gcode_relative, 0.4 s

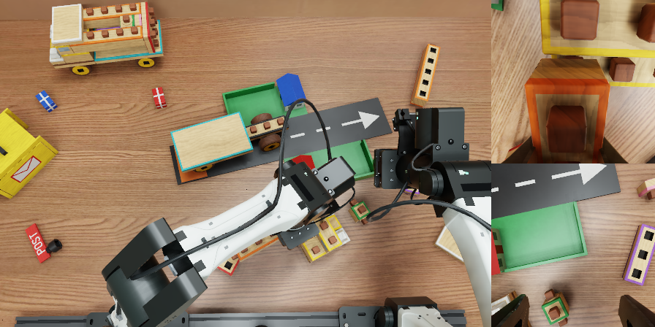R 287 -245 170, 43 1 -90, 2 -100 0, 62. L 189 -46 88, -2 1 -100, -88 -47 1, 31. Camera 31 40 899, 34 -1 -94, -2 -100 0

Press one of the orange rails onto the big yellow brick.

T1 G91 G1 X0.0 Y0.0 Z0.0 A0.0 B0.0 C0.0 S61.3
T2 G91 G1 X0.4 Y-4.4 Z-3.0 A-1.0 B0.0 C-0.1 S0.0
